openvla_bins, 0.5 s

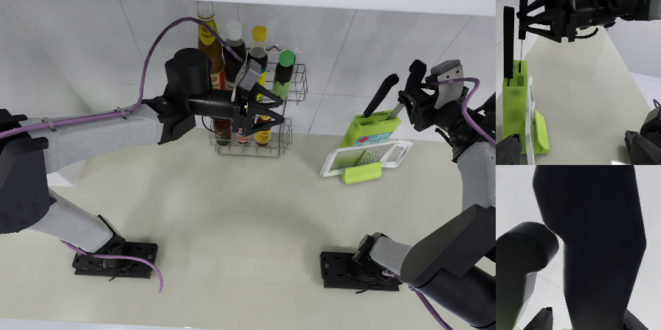R 379 -171 585, -32 -67 67, 89 -46 -3, 32. L 60 -113 519, 99 11 3, -6 73 -68, 57. Camera 716, 3 -50 -86

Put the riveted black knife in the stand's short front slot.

126 141 149 128 128 128 0 128 128 128 128 128 128 165
